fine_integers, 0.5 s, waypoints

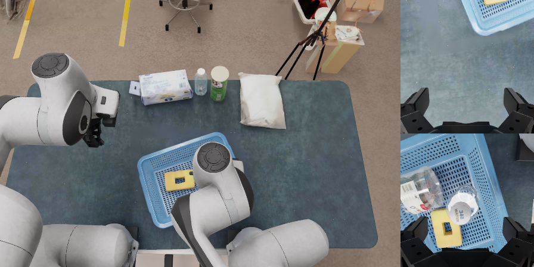R 188 -77 222, 0 0 -100, -100 -2 0, 85. L 330 240 322, -2 0 -100, -100 3 2, 85. Camera 34 -44 1120, 34 -1 -94, 2 -100 2
18842,-7736,22197,22393,-21988,9,8499,32988,23991,32232,21813,-22438,-143,8498

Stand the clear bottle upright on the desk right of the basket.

18591,-7324,21583,22400,-22014,4,8500,32988,23991,32232,21813,-22438,-143,8499
